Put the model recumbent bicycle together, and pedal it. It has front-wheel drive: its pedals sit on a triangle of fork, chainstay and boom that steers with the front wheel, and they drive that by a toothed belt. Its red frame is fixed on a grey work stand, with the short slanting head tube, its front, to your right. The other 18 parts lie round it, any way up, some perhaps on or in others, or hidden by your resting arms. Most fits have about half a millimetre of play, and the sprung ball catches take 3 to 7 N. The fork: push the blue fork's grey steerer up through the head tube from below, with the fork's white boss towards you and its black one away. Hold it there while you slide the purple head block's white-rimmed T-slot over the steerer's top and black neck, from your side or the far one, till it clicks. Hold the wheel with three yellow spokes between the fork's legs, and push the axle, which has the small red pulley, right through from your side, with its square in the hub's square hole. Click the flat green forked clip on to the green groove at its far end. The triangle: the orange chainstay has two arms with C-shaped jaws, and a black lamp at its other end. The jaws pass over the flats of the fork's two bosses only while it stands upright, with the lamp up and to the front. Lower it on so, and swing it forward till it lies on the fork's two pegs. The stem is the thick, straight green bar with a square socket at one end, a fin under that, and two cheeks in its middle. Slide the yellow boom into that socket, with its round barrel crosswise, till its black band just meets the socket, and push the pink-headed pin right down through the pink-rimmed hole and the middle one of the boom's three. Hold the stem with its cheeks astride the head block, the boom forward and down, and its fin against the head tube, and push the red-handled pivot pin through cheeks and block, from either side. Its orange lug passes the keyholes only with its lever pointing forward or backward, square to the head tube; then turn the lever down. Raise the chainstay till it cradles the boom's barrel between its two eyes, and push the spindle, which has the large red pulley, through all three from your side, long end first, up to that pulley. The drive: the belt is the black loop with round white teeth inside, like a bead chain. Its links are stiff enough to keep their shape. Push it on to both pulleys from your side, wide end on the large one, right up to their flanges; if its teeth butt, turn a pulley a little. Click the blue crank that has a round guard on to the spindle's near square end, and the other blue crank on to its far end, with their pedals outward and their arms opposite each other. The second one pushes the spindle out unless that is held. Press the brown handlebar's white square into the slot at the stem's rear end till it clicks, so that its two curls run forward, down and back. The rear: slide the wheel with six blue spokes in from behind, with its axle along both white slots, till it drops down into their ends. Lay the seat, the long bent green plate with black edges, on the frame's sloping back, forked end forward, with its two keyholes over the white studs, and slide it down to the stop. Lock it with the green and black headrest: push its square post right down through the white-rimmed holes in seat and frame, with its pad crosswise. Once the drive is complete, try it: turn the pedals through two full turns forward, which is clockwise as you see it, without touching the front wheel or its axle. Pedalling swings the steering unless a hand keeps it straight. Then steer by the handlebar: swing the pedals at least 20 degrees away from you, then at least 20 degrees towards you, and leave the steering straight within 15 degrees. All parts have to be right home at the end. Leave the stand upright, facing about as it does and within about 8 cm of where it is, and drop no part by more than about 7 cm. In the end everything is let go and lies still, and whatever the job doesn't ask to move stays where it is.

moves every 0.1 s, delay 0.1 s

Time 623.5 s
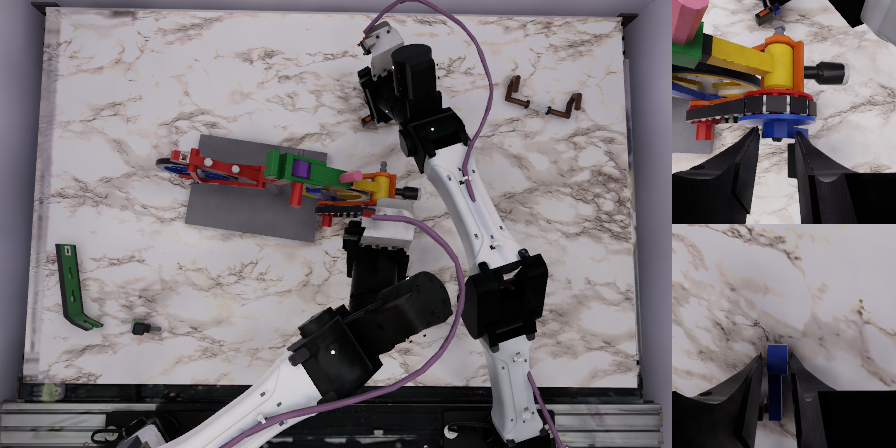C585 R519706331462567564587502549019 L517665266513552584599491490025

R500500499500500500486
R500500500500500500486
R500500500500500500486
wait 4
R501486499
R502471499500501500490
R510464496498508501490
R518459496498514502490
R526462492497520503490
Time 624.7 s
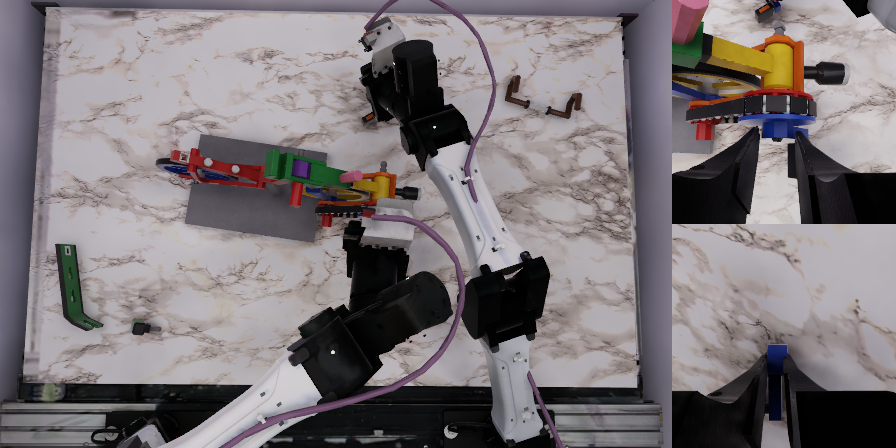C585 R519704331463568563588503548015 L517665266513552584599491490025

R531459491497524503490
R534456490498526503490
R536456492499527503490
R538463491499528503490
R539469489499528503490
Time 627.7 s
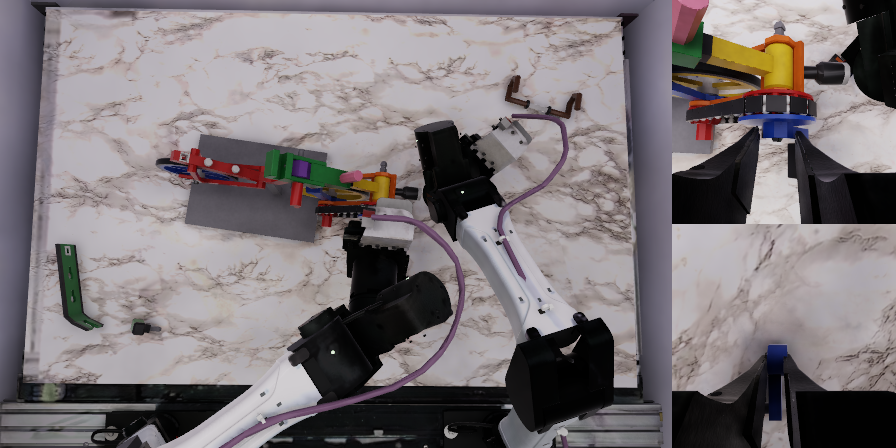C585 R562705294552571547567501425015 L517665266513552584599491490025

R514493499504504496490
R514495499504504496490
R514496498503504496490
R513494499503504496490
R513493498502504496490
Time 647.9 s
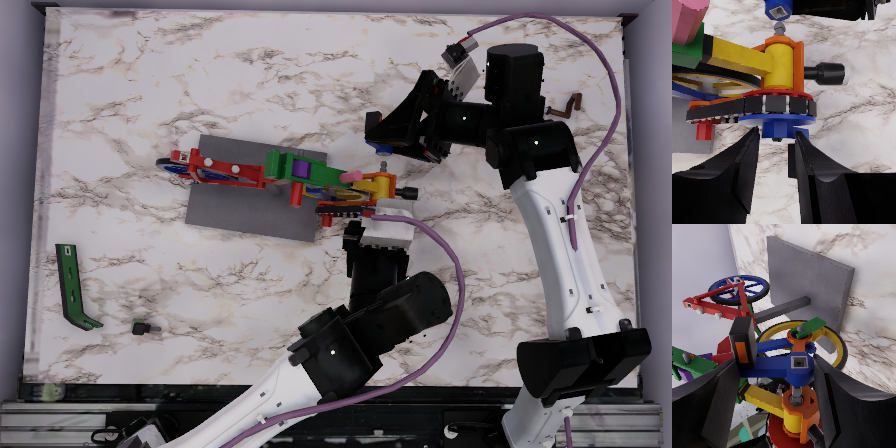C585 R518667297421554528554584491058 L517665266513552584599491490025

R500493491
R499481496506501500490
R499474499508501501490
R499471500509501501490
R499472500508501501490
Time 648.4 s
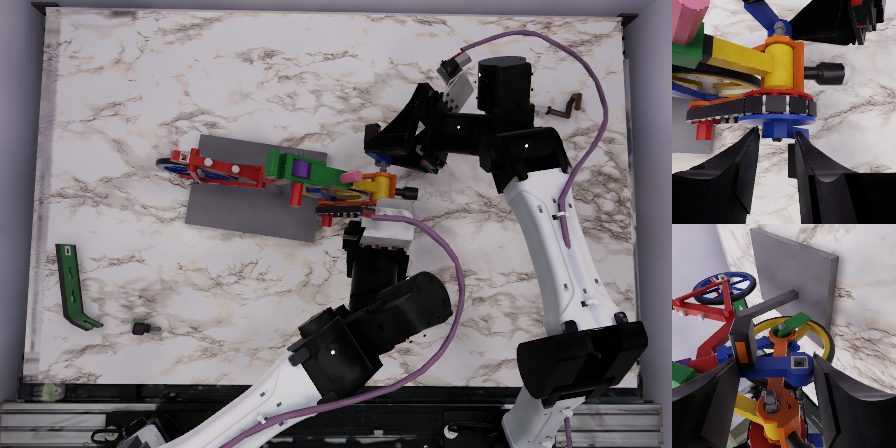C585 R518672295421556525554583486058 L517665266513552584599491490025

R499474499508501501490
R500475499507501501490
R500477499507500501490
R499482500506500500490
R499493501
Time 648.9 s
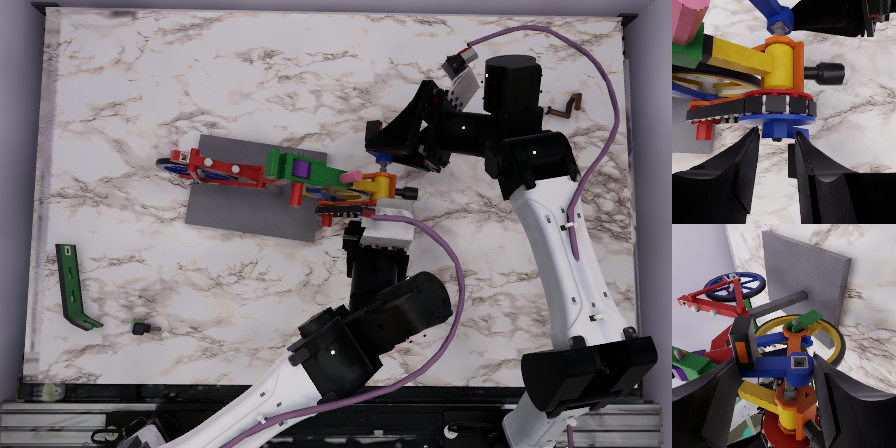C585 R518665295421554530554584491058 L517665266513552584599491490025

hold
R500505501
R501505501
R501505501
R501504501
R501504501
R501504501
R501504501
R500504501
R500504501
R501504501
R501504501
R500504501
R500503501
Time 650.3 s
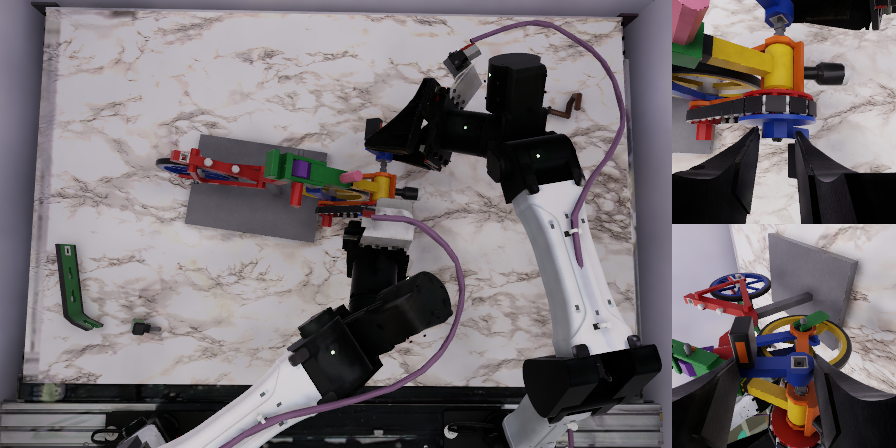C585 R518665295421554530554584492058 L517665266513552584599491490025

R501502500
hold
hold
hold
R500499498
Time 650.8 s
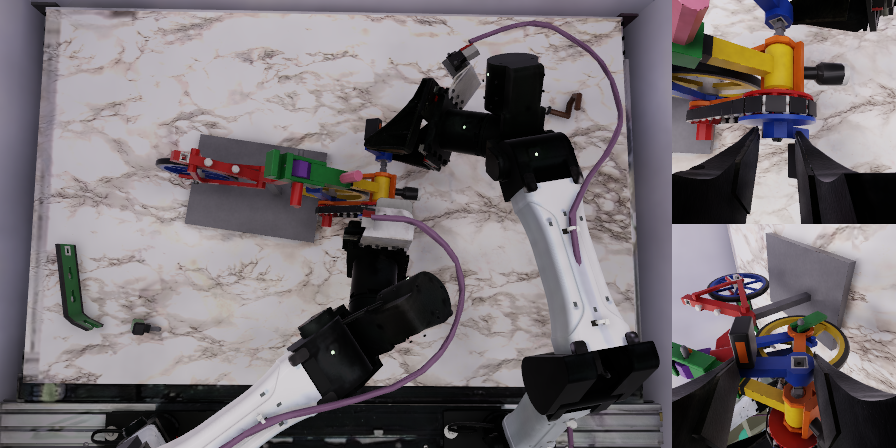C585 R518666295421554530554584491058 L517665266513552584599491490025

R501498495
R500498494
R500499492
R500498490499500501490
R499496488
R498493485
R498490483499499502490
R497486483
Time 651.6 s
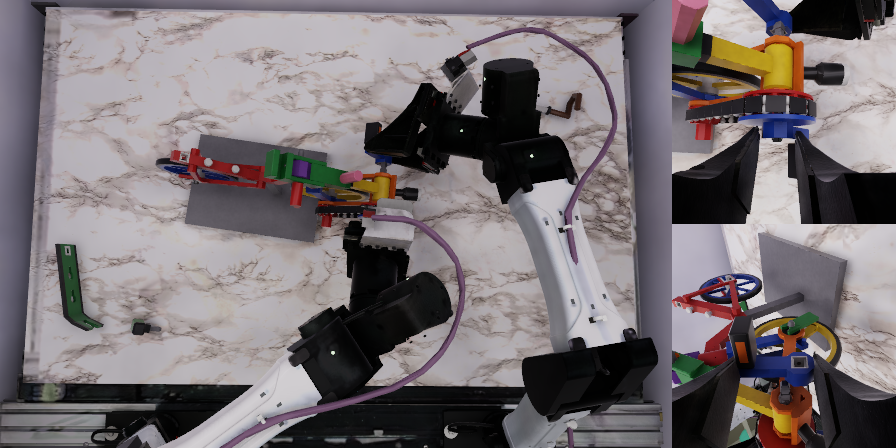C585 R518669294422555529555583490058 L517665265513552584599491490025

R496484481499498502490
R495483480499498503490
R495483481499498503490
R495482482499498503490
R495482482499498503490
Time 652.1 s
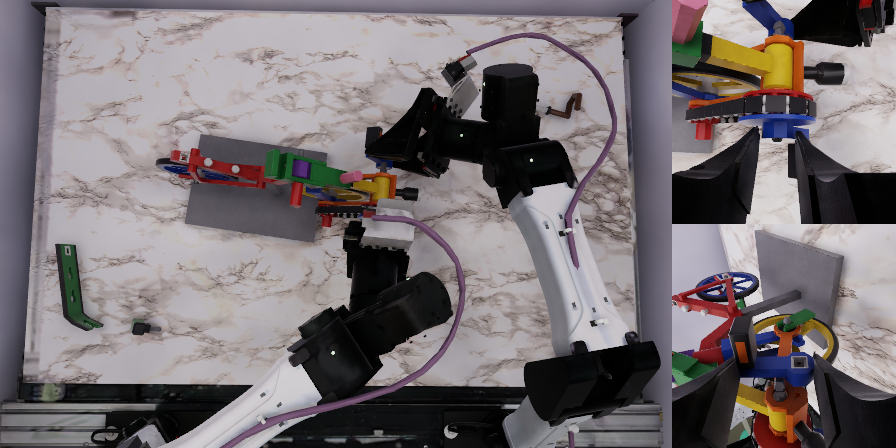C585 R518670293422556529555583489058 L517665265513552584599491490025

R494482482499498503490
R494483482499498503490
R494483482498498503490
R494483482498498503490
R494485484497497503490
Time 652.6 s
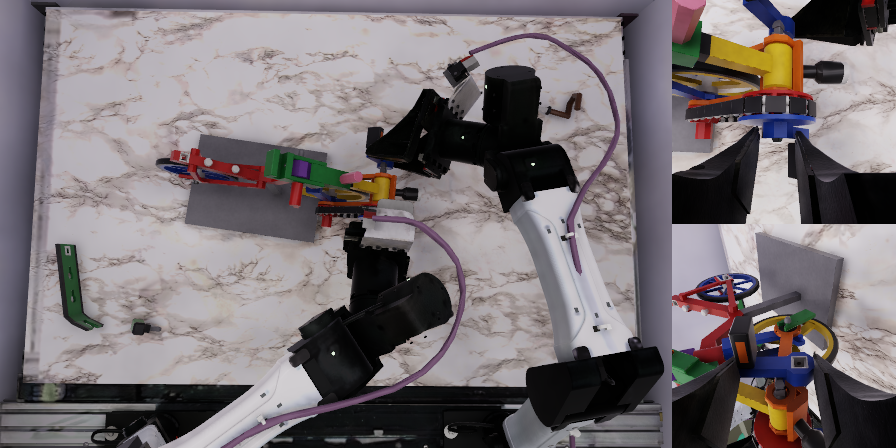C585 R519669293423556531556582491058 L517665265514552584599492489025

R493487484497497504490 L500499502
R493487484496497504490 L500499502
R493487485497497504490 L500499502
R500500500500500500490 L500499502
R500500500 L500499502
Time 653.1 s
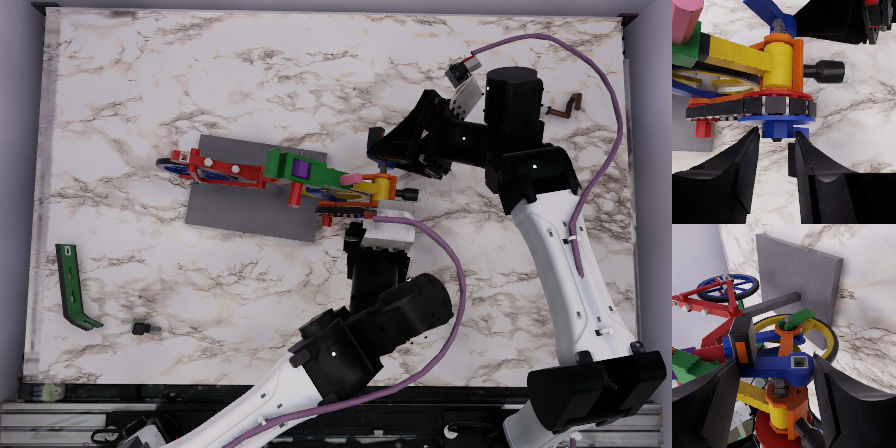C585 R519669293423556532556582491058 L517666265513553584599492489025

L500499502
L500499502
L500499502
L500499502
L500499502
L500499502
L500499502
L500499502
L500499502
L500499502
L500499502
L500499502
L500499502
L500499502
L500499502
L500499502
hold
R502501505502501499490
R504502511503502498490
R504502511503502498490
R502500511501500500490
R500500511499498501490
R498499510498496502490 L500502499
R496499508498494504490 L500503498
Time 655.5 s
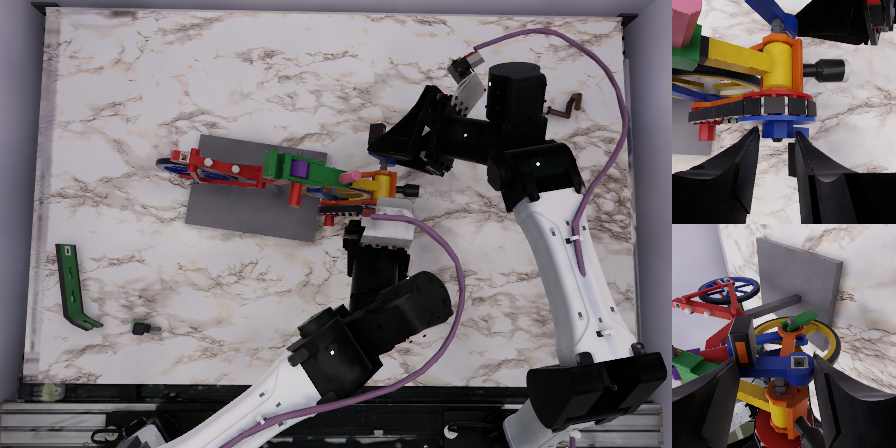C585 R519667294425558531558581490058 L517664266514551585599490490025

R495496507499493505490 L500504497
R493493507501492506490 L499504497
R493492505502492507490 L499504497
R493491504503493508490 L499504497
R493491504504494508490 L499504497
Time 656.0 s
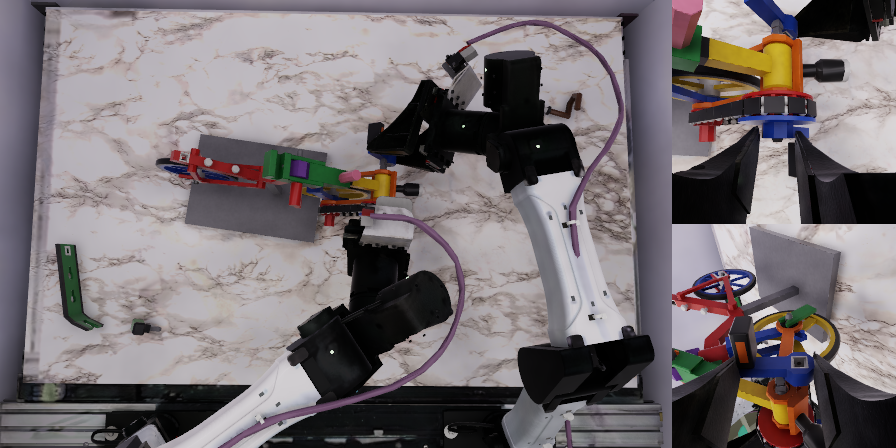C585 R519667294424560526559580489058 L517664266514551585599490490025

R493491504503495508490 L499504497
R493491504503495508490 L499504497
R493491504503496508490 L499504498
R493491504503496508490 L499503498
R493492504503496508490 L499503498
R493492504503496508490 L499503498
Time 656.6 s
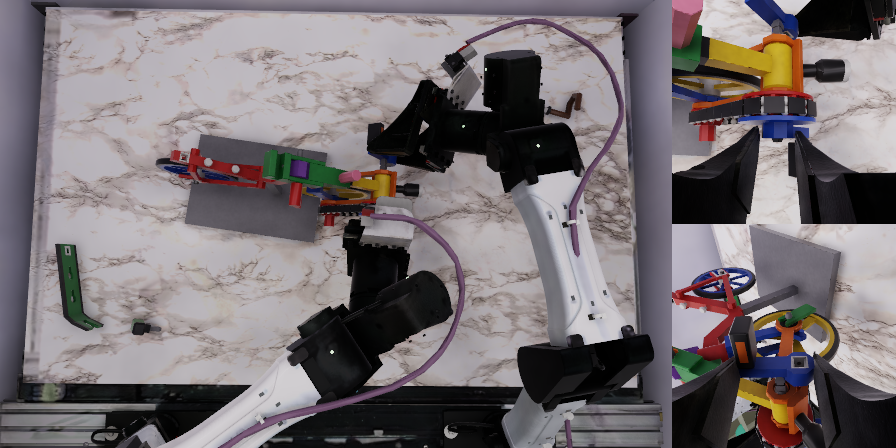C585 R519667294424560525559580490058 L517664266514551585599490490025

R493492504503496508490 L499503498
R494492504503497506490 L499503498
R494492504504497505490 L500503498
R495492504504498503490 L499503498
R495492504504499502490 L499503498
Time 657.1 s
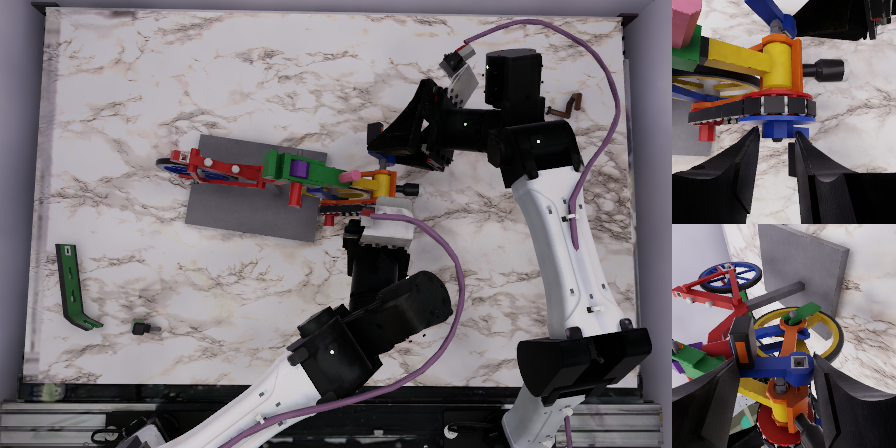C585 R519667294420556523555583490058 L517664266514551585599490490025

R495492504504499502490 L499503498
R496493504504500501490 L499504498
R496492504504500501490 L499504498
R496492504504500501490 L499504498
R496492503504500501490 L499503498
R496493503504500501490 L499503498
R496493504504500501490 L499503498
R496493503504500501490 L498503499
R496492503504500501490 L498503499
R496492504503500501490 L498503499
R496493504503500501490 L498503499
R496492504503500501490 L498503499
R496492504504500501490 L498503499
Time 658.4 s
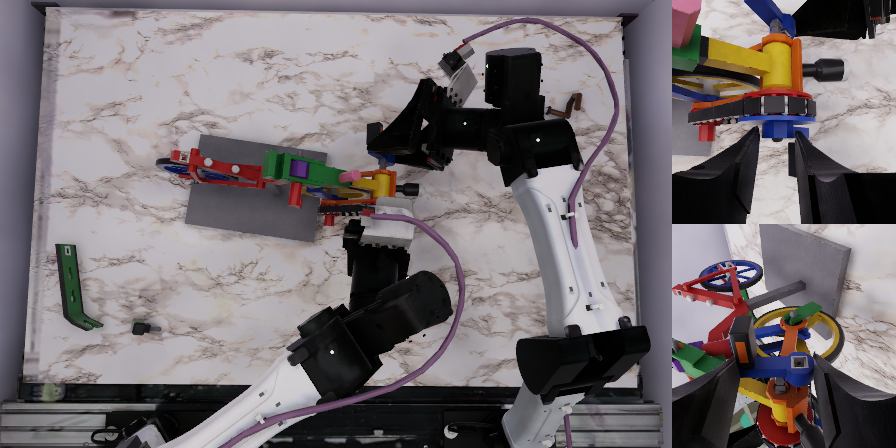C585 R519667294420556522555583491058 L517664266514551585599490490025

R499498503502501500490 L499503499
R502502503501501499490 L499503499
R504506502500501498490 L499502499
R505509502499502497490 L499502499
R506509502499502497490
R507509502499502497490
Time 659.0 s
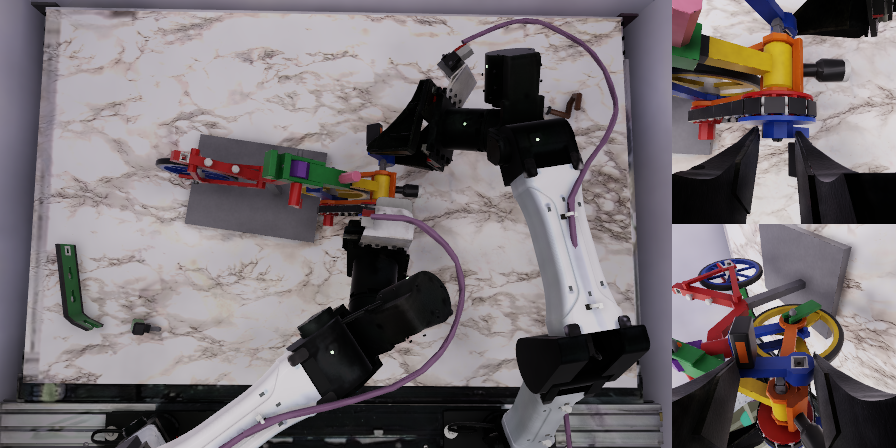C585 R519667294420556521555583491058 L517665266514552584599491490025

R509509501499502497490
R509505500500502498490
R508501499500501499490
R508501500
R508502500
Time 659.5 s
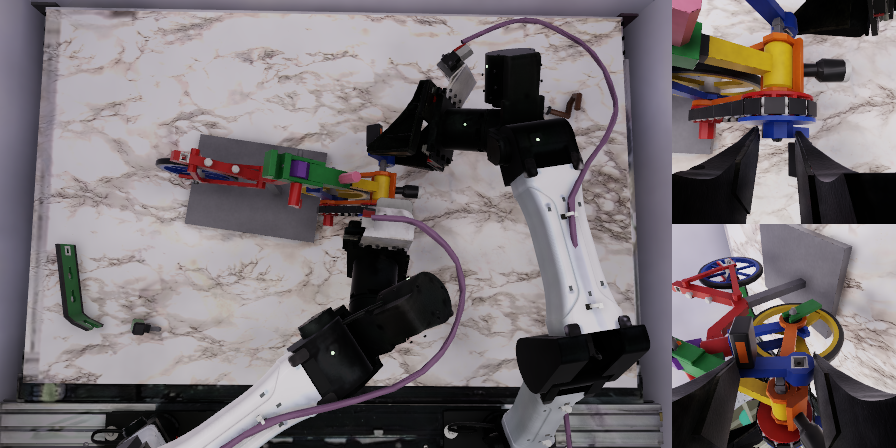C585 R519667293419555521555583492058 L517665266513552584599491490025

R508502500
R508502500
R508502500
R508502500
R508502500
R507502500
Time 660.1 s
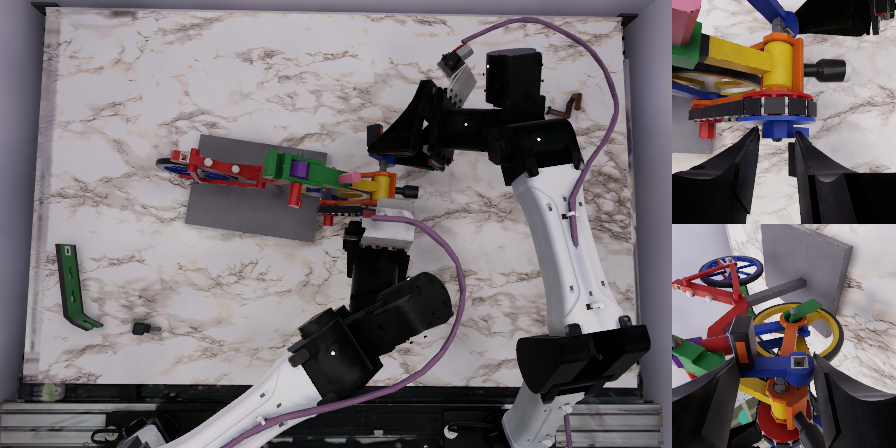C585 R519667293419554521554584492058 L517665266513552585599491490025

R506503500499502498490
R505504499499502498490
R503504499499502498490
R502503499500502497490 L502498501
R502501501501502497490 L502498502
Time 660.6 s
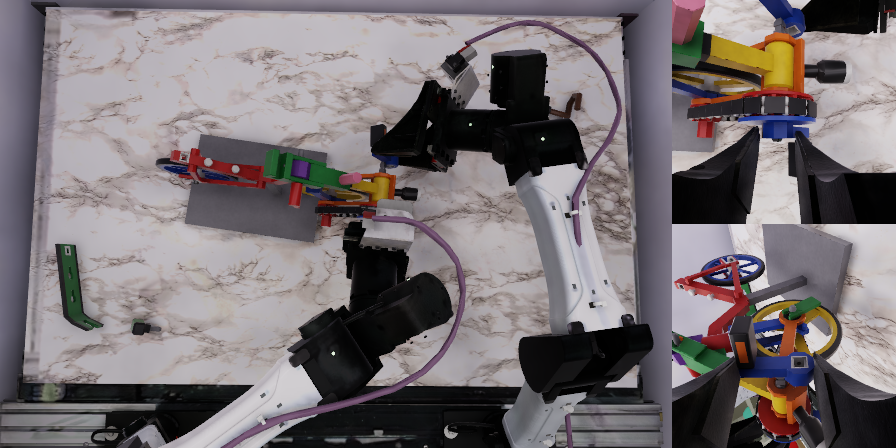C585 R520668293418553520553584490058 L517665265513553584599492490025

R502501502502502497490 L502498502
R502501502502502497490 L502498502
R502501502501502497490 L502498502
R502501502501501497490 L502498502
R501502502 L502498502
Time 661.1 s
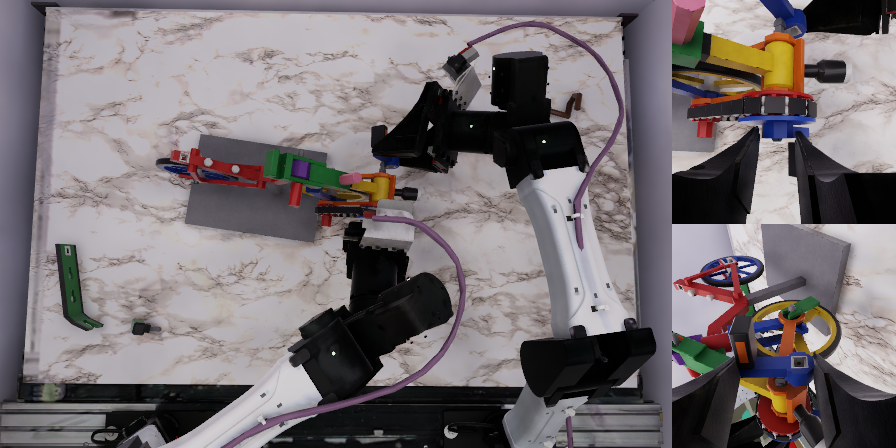C585 R520667293419554522554584491058 L517666265513552584599492490025

R501502501 L501498502
R500502501 L501498502
L501498502
L501498501
L501497501
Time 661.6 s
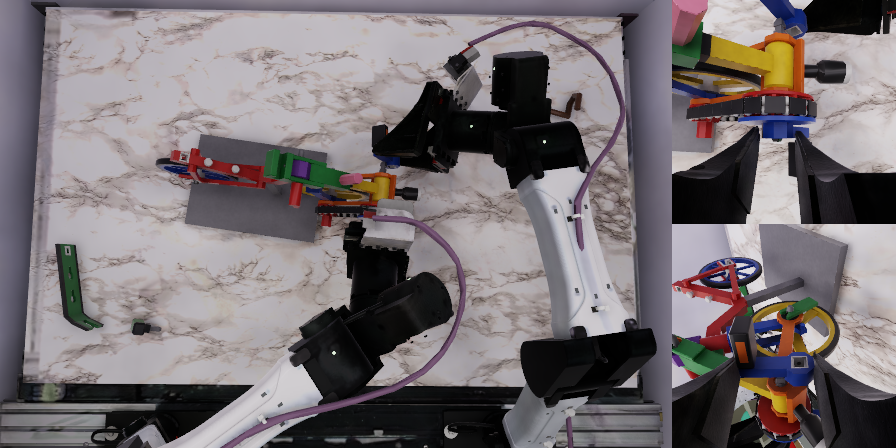C585 R521667293419555522554583490058 L517666265513552584599492490025

L501498501
L501498501
R499502500 L501498501
R499502500 L501498500
R499502500 L501498500
R499502499 L500498500
R499502499
R499501503501500500490
R498499508502502500490 L501498500
R499499513503503499490
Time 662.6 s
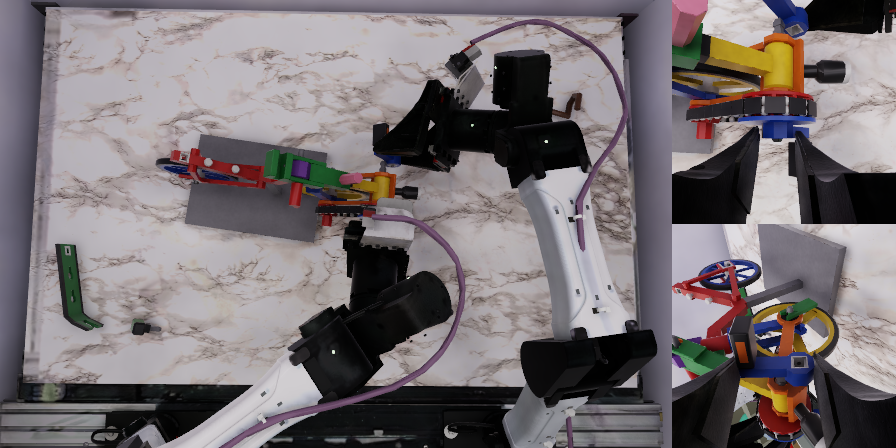C585 R521667294420556523555583491058 L517666266513552584599492490025

R500500518504505499490
R500508520503505499490
R502520521501506498490
R500523515499503498490
R497524509498501499490
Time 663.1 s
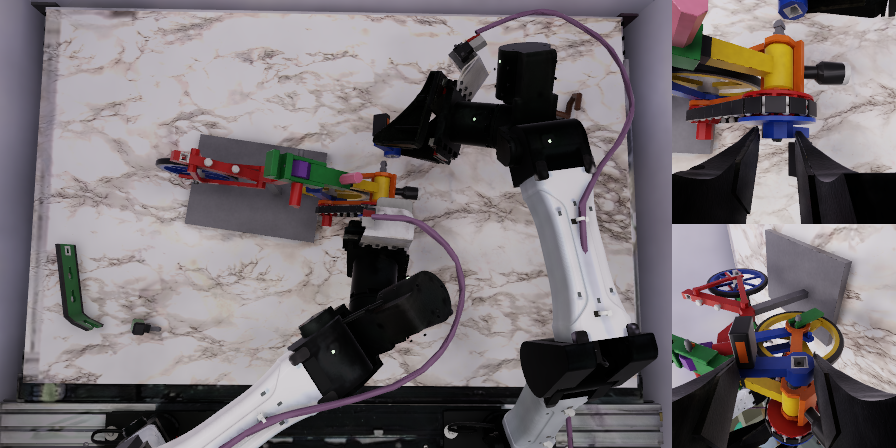C585 R521664297421554528555583494058 L517665266513552584599491490025

R495519503
R494513500498499500490
R493508498498498501490
R494505497
R495502495498498502490
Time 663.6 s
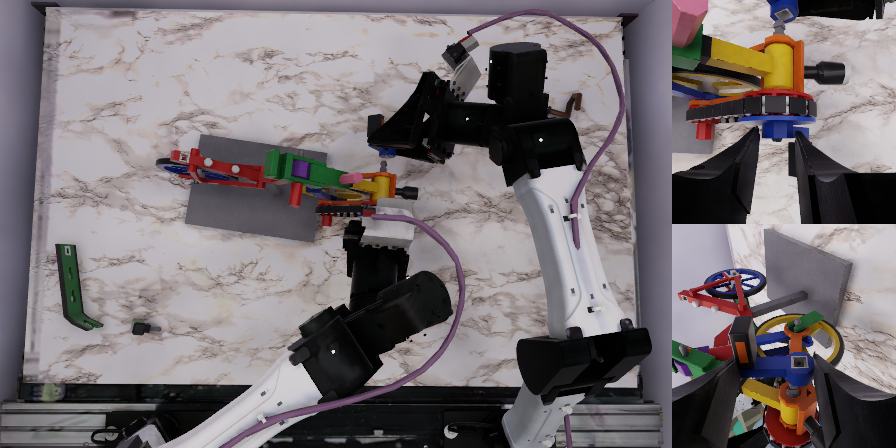C585 R519665296420555526555583494058 L517665266513552584599491490025

R495499494498498502490
R496500495498498502490
R497500496
R499500497
hold
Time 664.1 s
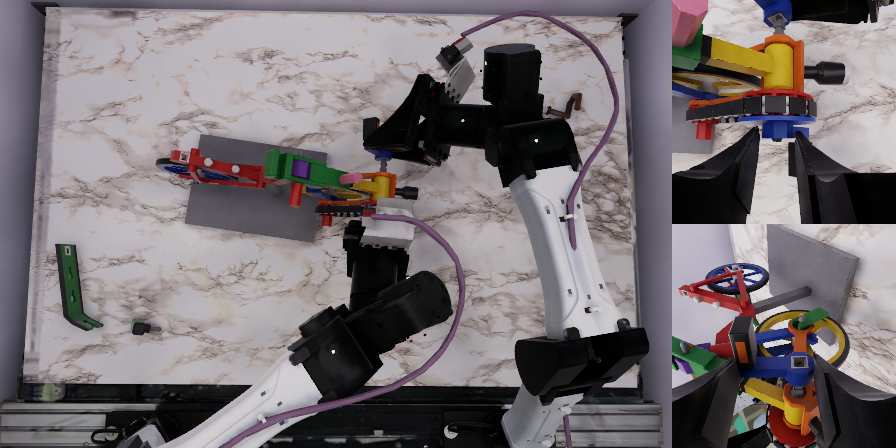C585 R517665295419554524554584494058 L517666266513552584599491490025

hold
hold
hold
hold
hold
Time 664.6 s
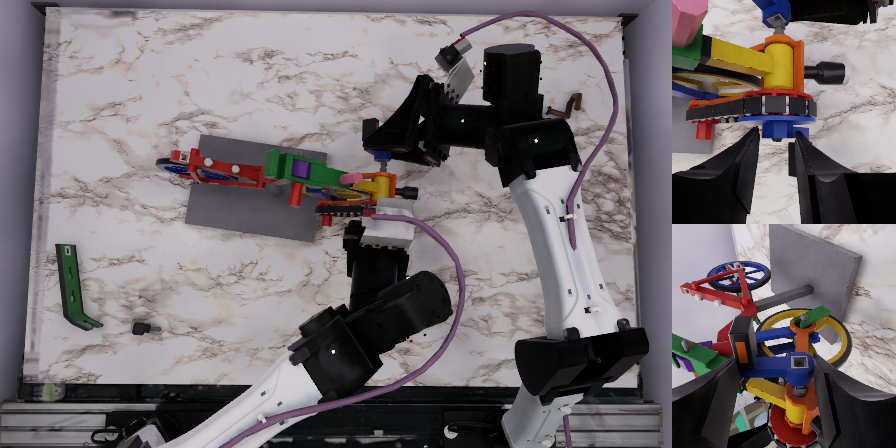C585 R517665295419553523554584495058 L517666266513552584599491490025

R501502500
R501502500
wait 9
R502500501
R503501502500502500490
R503501502
R503500502
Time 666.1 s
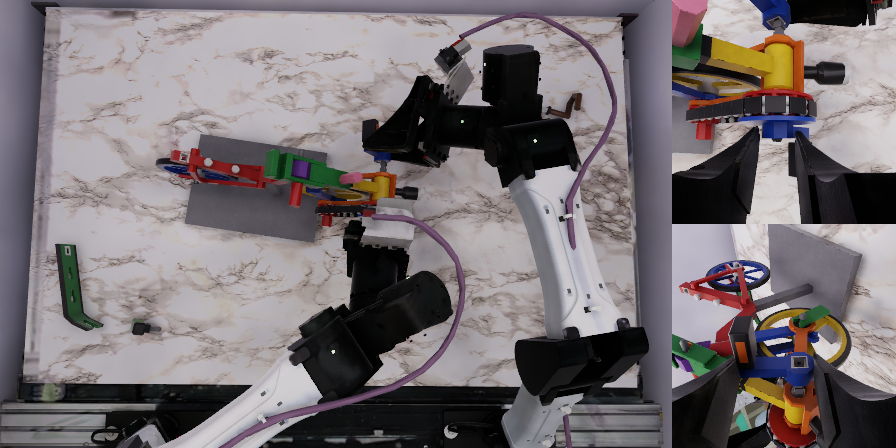C585 R517666295419554523554584494058 L517666266513552584599492490025

R502496502
R502495502
R502495502
R502495502
R502495502
R501495501
R501495501
